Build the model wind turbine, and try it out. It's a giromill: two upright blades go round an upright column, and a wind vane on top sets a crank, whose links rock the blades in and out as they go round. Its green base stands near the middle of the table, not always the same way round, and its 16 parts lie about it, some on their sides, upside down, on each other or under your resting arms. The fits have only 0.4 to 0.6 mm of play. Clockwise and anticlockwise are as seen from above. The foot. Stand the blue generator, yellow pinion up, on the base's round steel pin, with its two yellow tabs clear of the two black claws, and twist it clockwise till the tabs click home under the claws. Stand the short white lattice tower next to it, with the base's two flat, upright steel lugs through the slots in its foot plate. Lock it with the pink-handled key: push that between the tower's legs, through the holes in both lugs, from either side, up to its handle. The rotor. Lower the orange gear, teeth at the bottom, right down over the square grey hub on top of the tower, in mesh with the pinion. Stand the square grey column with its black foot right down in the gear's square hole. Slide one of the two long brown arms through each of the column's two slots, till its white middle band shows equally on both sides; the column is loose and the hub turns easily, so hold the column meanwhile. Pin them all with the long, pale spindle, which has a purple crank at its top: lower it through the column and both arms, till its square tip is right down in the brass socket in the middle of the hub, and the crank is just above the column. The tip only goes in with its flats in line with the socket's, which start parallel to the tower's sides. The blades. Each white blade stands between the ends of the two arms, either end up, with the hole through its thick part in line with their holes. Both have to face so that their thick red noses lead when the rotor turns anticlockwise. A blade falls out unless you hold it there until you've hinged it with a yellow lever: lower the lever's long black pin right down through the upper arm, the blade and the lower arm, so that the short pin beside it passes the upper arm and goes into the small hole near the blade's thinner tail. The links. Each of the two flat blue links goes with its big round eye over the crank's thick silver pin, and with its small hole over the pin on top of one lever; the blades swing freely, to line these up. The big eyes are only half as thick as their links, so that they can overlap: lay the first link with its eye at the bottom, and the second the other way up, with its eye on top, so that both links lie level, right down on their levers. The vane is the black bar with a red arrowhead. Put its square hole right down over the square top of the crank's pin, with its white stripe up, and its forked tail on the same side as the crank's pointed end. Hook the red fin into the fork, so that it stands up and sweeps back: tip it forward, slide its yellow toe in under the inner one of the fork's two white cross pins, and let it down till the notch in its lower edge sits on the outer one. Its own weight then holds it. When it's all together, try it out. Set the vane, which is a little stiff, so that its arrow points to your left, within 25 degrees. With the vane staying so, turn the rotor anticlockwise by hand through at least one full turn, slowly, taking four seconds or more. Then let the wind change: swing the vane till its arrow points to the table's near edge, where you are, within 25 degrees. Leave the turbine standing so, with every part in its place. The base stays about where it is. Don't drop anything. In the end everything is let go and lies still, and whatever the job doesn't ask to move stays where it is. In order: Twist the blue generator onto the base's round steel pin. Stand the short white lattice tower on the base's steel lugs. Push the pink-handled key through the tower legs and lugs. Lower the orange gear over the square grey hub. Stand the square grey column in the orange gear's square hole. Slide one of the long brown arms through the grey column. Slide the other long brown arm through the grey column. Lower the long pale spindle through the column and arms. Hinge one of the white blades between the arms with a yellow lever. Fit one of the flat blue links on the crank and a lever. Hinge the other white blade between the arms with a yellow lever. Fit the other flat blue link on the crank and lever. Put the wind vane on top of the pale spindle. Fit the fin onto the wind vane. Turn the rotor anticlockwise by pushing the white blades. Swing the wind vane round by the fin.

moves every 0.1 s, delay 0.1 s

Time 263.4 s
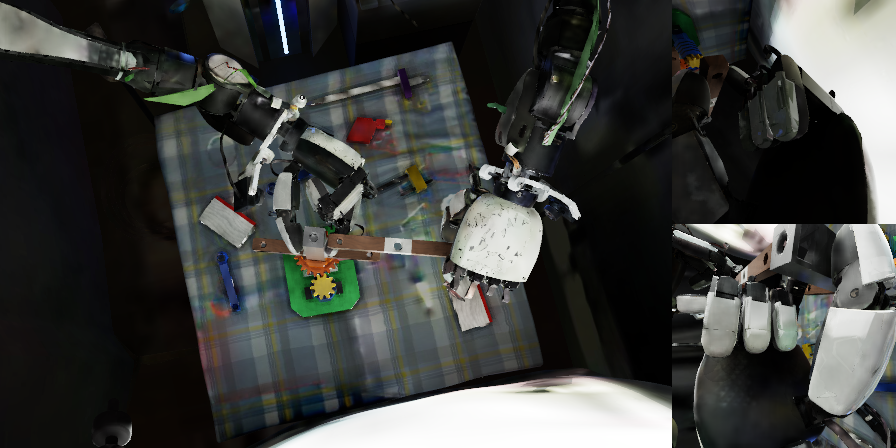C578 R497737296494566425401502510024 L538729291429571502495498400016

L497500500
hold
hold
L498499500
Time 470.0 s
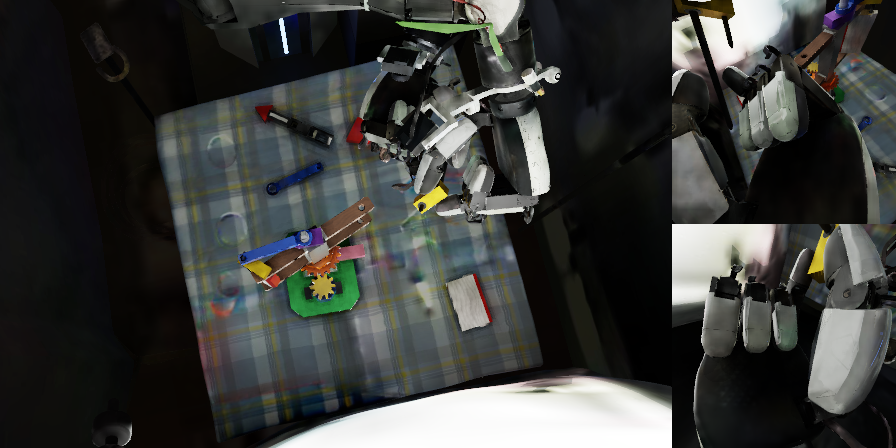C578 R533706305448585491434466567014 L536718314560514421428551454016

L500500500500500500505
hold
L493498509
L486497519
L484503525503500501540
L488509527505499502540
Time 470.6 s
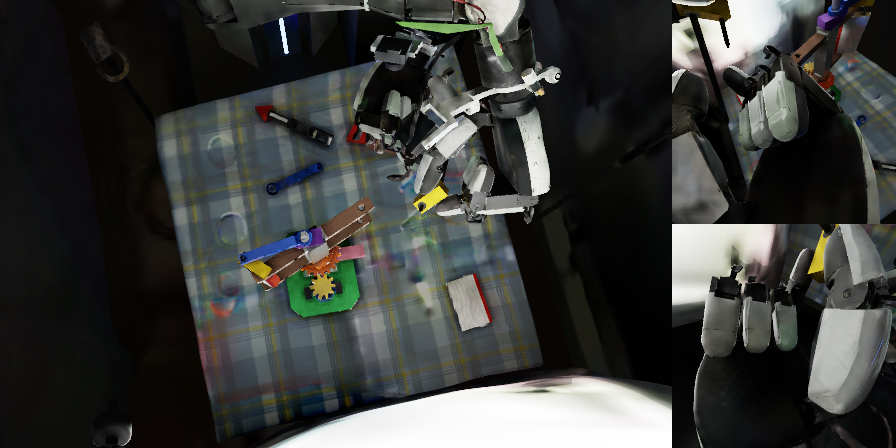C578 R533706305448585491434466567014 L532717320560514421427551454026

R496499487496496499490 L500520524508497505538
R492498475491491498490 L509528519510496507525
R489498472490492498490 L509526514509497505517
R484497471489492499490 L510526507509498506511
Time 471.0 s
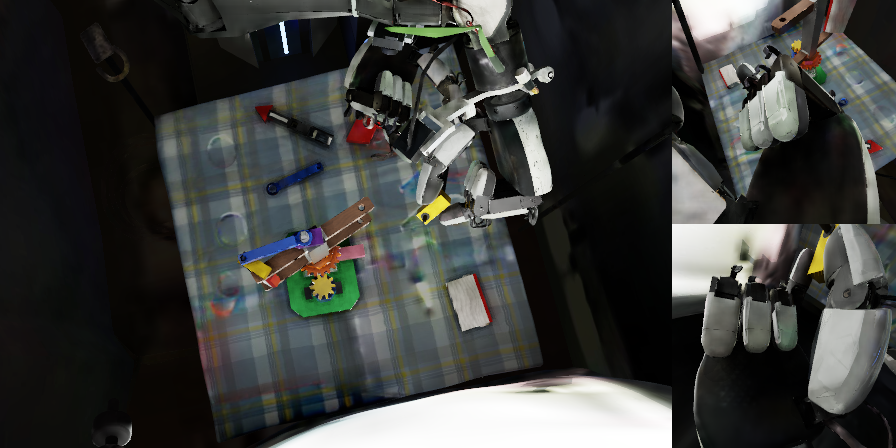C578 R533705300450585481428472564014 L534726327562528427425550456055

R483496470488489499490 L511531503511499509507
R488497478491491498490 L509524501508500505506
R486496482491492498490 L512522494508500505505
R485494483489490499490 L513528490511499509505
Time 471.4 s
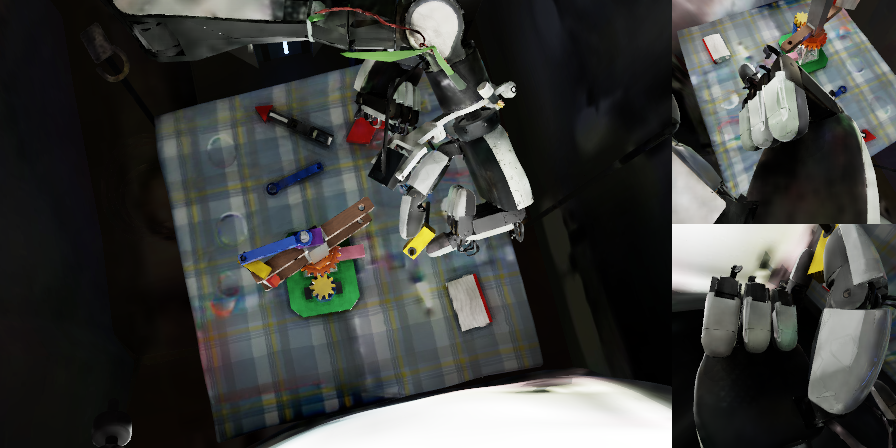C578 R528704291455581463420482558014 L537736329559544433421547461060

R489495488492491499490 L512523491509500506500
R486495491492491499490 L513521486508501505500
R486492492490489499490 L513524482510501508500
R487494494491491499490 L510521484508501506500
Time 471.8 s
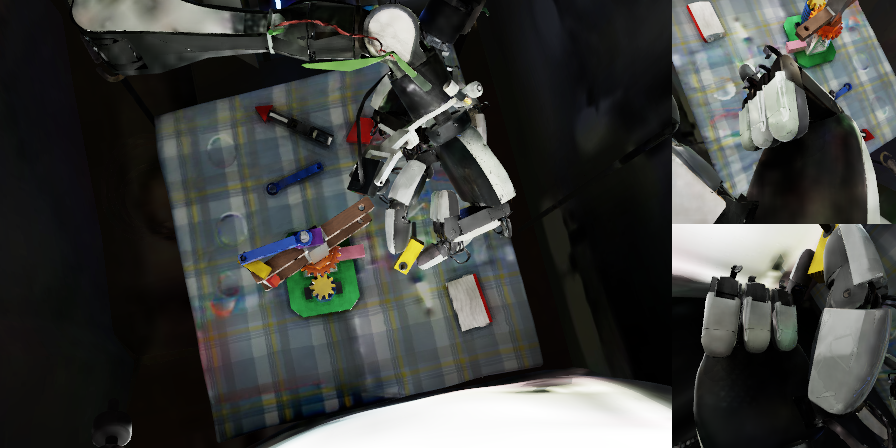C578 R525701288464575445412491546014 L543747324554562443416543467061

R486494498491491499490 L513517480508501507500
R486492502490489499490 L515520476510501509500
R488493503492490499490 L513517479509500509500
R486492506491490500490 L515514477510499510500
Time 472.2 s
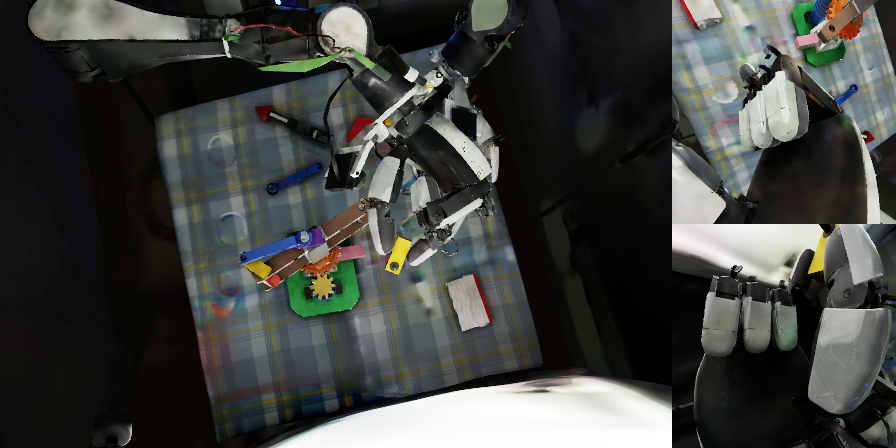C578 R521698288474569432406498534014 L550753316548572450412539471061

R485490511490488500490 L516513472511500511500
R488493510492491500490 L511509476507501508500
R487492515492490500490 L513505473507500509500
R486490522490487500490 L513504470510501512500
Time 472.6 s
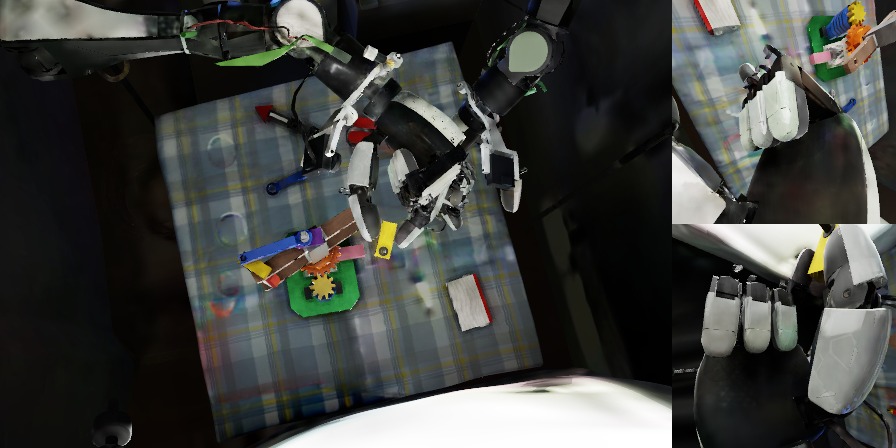C578 R517695293484560421402501521014 L555757308538584461408530475061

R489492518492490500490 L507502476507501509500
R488493520492491500490 L507498476506500509500
R486491525491489500490 L503496474508501512500
R489493525493490501490 L500496476506501510500
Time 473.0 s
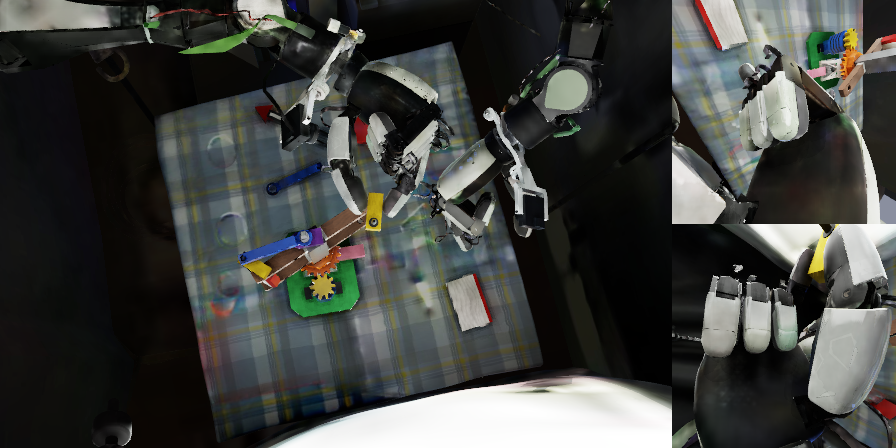C578 R514691302497550413400503505014 L559757298525592471404519479061

R492497511497495501490 L498495472505500511500
R495499501 L493495470506499513500
R497500498 L490496472505500511500
L488502479503499507500
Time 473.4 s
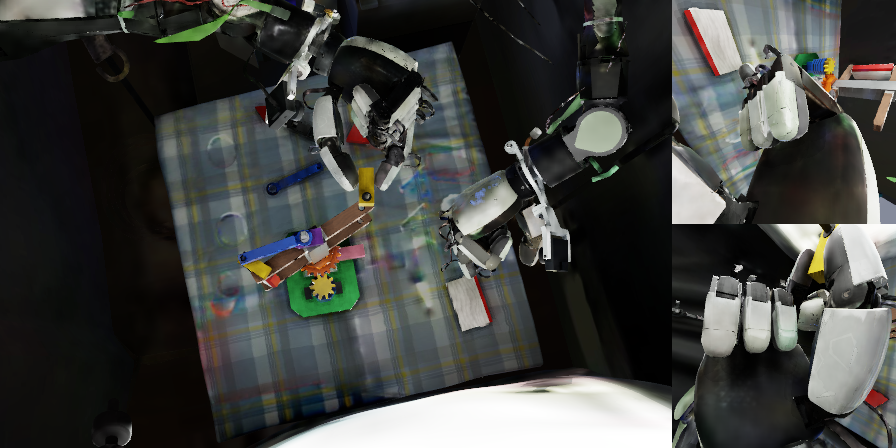C578 R513690305501548412400502500014 L559755289513596477403508477061

L487508485503498504500
L487509488502498503500
L487508490502499503500
L491507492502499502500
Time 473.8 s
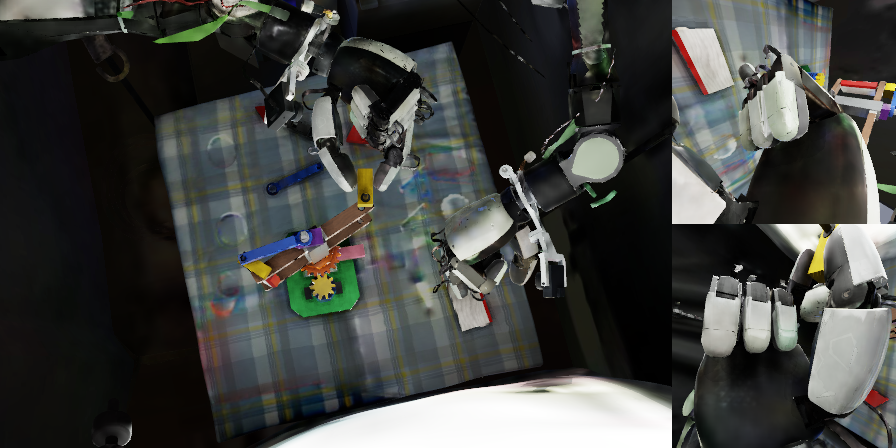C578 R512690305501547412400502500014 L555757283508598480403502474061

L494506493502498501500
L493506494
L493505494501499502500
L493505495
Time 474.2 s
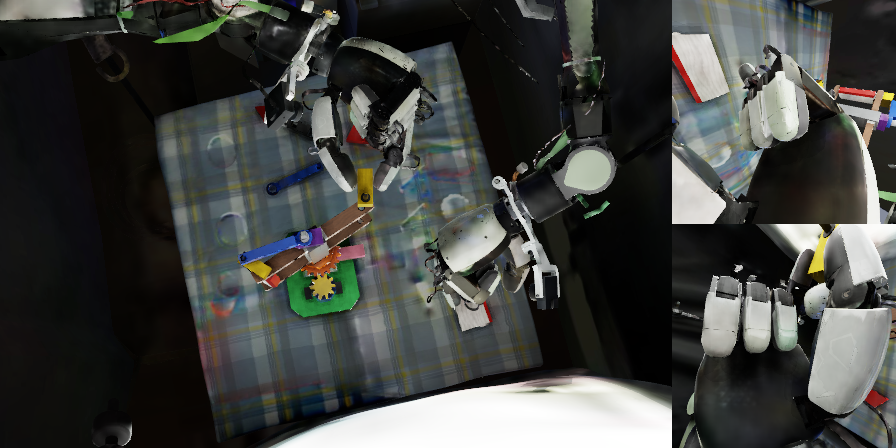C578 R512690305501547412400502500014 L554759280507598482404502472061

L495505496501499502500
L496504498
L497502499
L497501500
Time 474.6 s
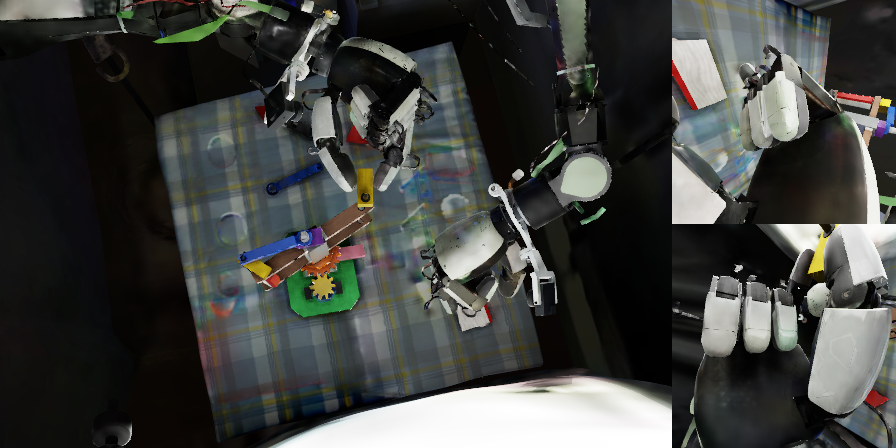C578 R512690305501547412400502500014 L553760279506598483404500471061

L498501501
L498501501
hold
L499508500
L499516499
L499519499
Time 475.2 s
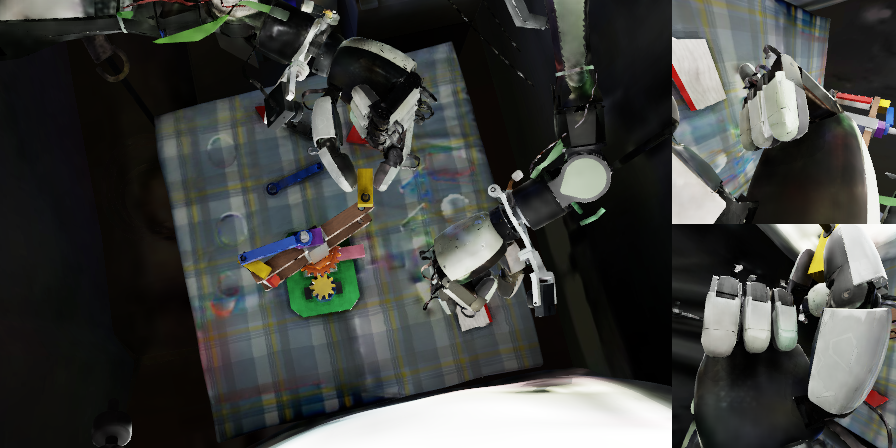C578 R512690305501547412400502500014 L553762279505598483404500471061

L498516499
L498512499
L498507499
L499506499
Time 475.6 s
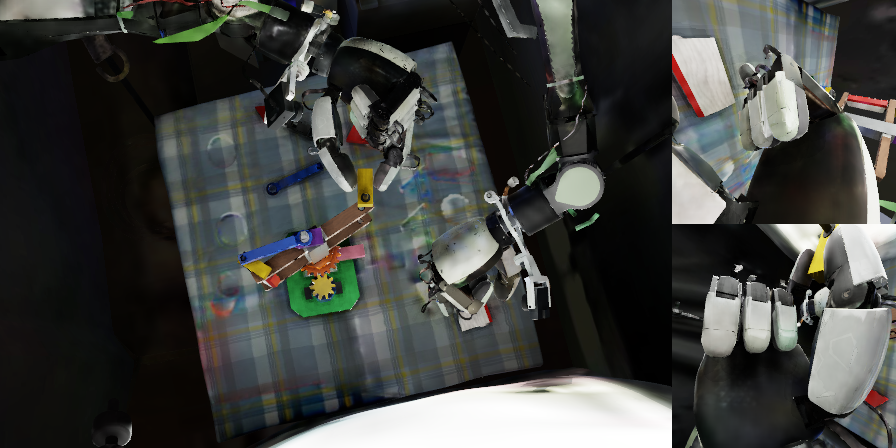C578 R512690305501547412400502500014 L553767279505599484404500471061

L499507499
L499508500
L499509500
L498508499
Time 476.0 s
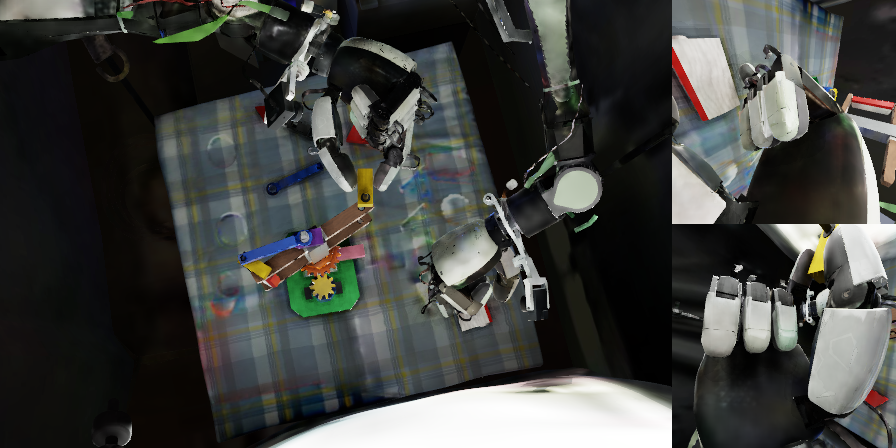C578 R512690305501547412400502500014 L553770279505599484404500471061

L499505500
L498502500
hold
hold
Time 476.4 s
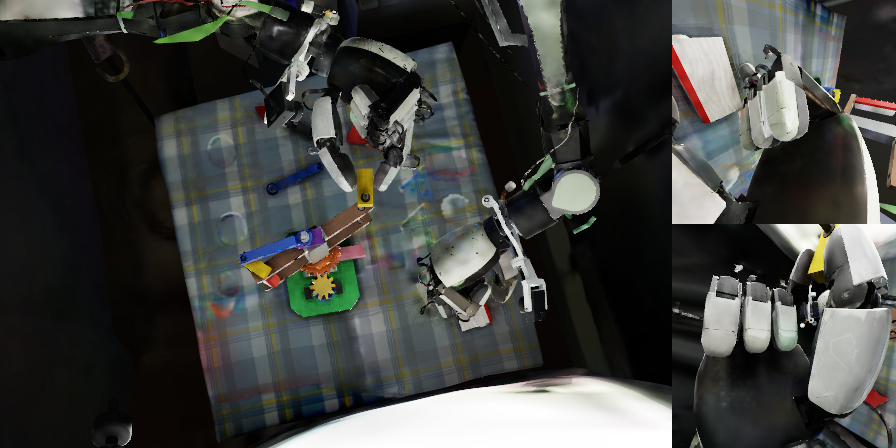C578 R512690305501547412400502500014 L553771279505599484404500471061

L499502500
L499503500
L499504500
L499504500
L499504500
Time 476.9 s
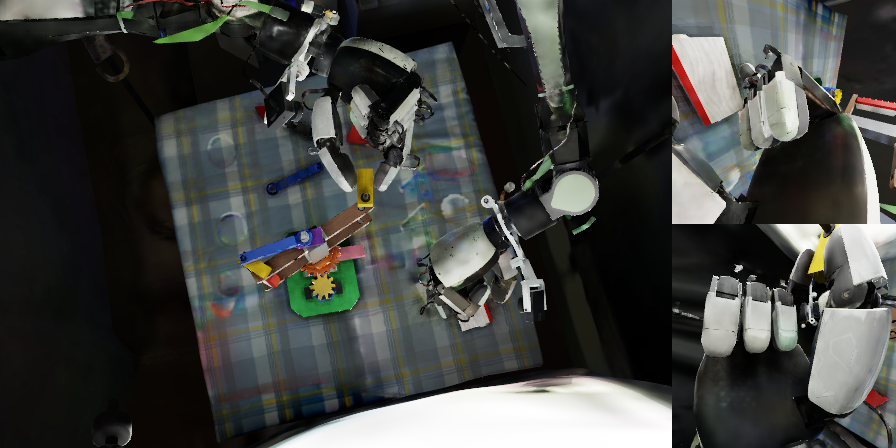C578 R512690305501547412400502500014 L553772278505599484404500471061

L499504500
L500503500
L499503500
L499504500
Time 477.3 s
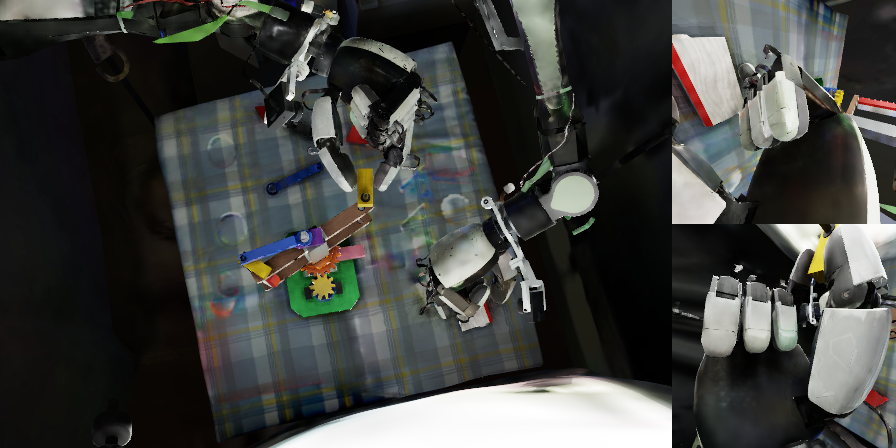C578 R512690305501547412400502500014 L553773278505599484404500471061

L498505501
L500500500
hold
hold
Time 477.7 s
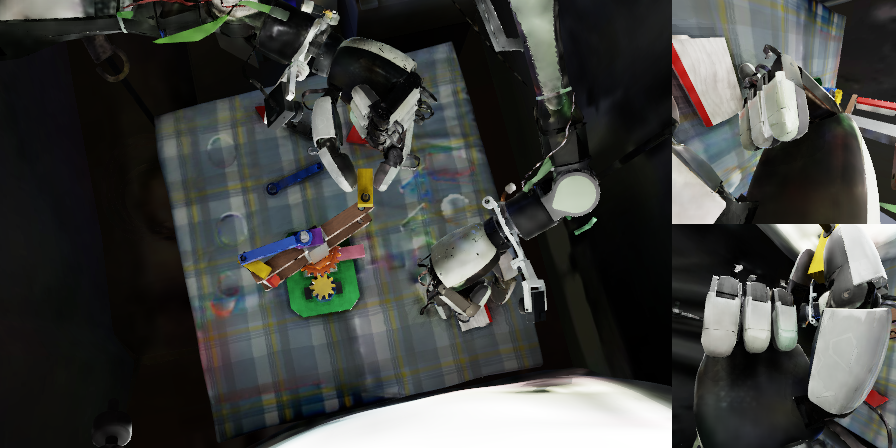C578 R512690305501547412400502500014 L553773278504599483404499471061

hold
hold
L499501500500500500493
L499501500500500500493
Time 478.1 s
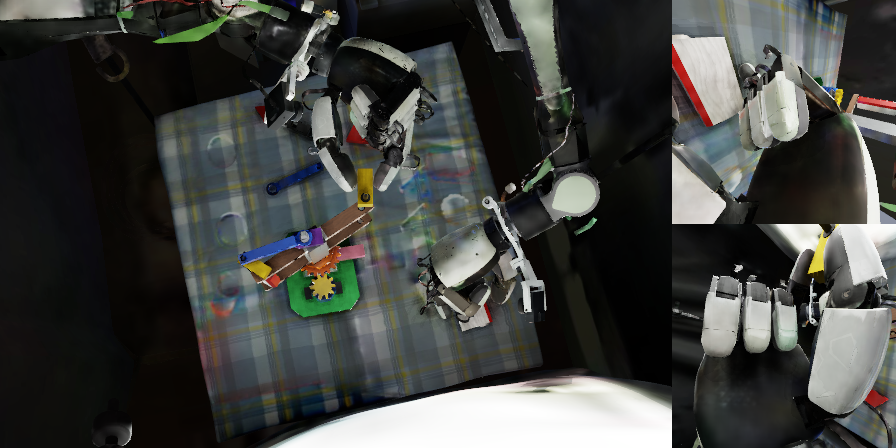C578 R512690305501547412400502500014 L553773278504599483404499472061

L500501500500500500495
hold
hold
hold
